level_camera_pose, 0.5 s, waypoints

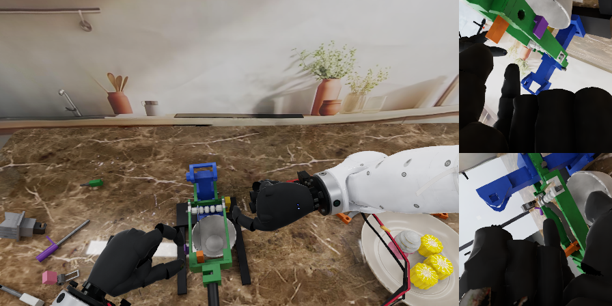R 42 486 300, -47 87 16, 88 43 21, 41, tips -4 -122 203, 10 -171 195, -25 -133 94, -8 -135 88, 8 -125 80. L -88 470 197, 96 26 15, -13 -9 99, 20, tips -5 135 198, 3 158 188, -23 131 94, -13 128 84, 4 124 76. Camera 625, 0 73 69, 100 0 0
R511622325453587516588543521041t500500500i500500500m500500500r500500500l500500500 L478617299596526515487491599020t500500500i500500500m500500500r500500500l500500500

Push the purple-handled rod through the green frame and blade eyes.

R510621324453587515588545517042 L473616300594528518484492598023
